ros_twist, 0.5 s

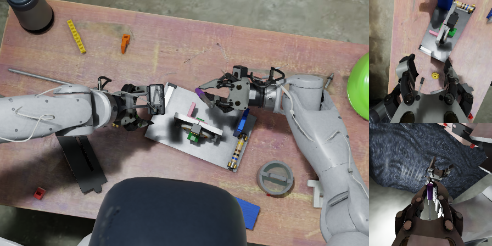R 430 -20 222, -6 100 -7, -89 -9 -45, 14. L 379 106 184, 28 -53 -80, -96 -21 -19, 66. Camera 181 -15 1303, 15 2 -99, 15 -99 0

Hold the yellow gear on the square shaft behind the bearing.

right_twist: {linear: {x: 0.000, y: 0.000, z: 0.000}, angular: {x: 0.00, y: 0.00, z: 0.00}}
right_gripper: {position: 0.000}
left_twist: {linear: {x: -0.013, y: 0.074, z: -0.092}, angular: {x: 0.37, y: 0.28, z: 0.24}}
left_gripper: {position: 0.066}
